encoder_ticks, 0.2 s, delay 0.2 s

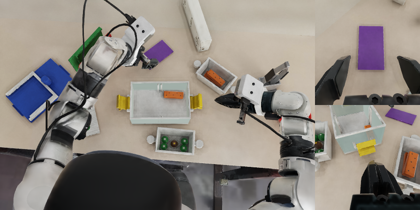R joints -39 -53 24 32 28 -5 78, 307 -147 61, 11 80 -58, 99 -13 0, 0. L joints -65 20 -23 28 -11 66 -33, 414 58 48, 48 -41 -77, -64 -77 1, 69. Camera 76 -27 682, 30 5 -95, 17 -99 0
1602,1440,2317,2412,2367,1994,2936,0,1308,2278,1792,2366,1925,2795,1674,69

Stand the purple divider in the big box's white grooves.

1602,1440,2317,2412,2367,1994,2936,0,1314,2249,1779,2465,1944,2691,1680,69
